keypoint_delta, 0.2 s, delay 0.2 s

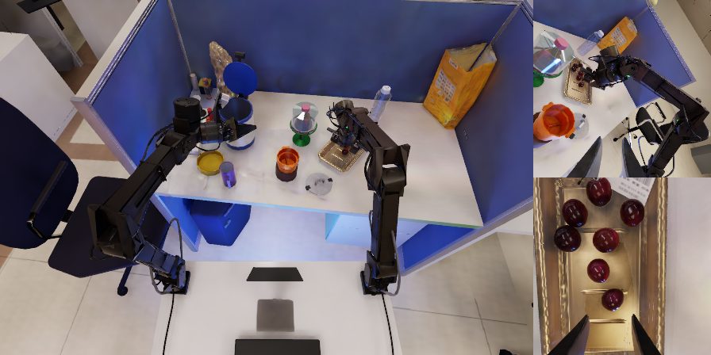R 298 859 662, 22 94 26, 76 0 -65, 37. L -51 600 531, 93 21 31, 35 -77 -53, 20. Camera 916, -1 85 52, 100 1 0

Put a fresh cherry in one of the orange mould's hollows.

R508534510503499497497499504 L500500500502496498499503502
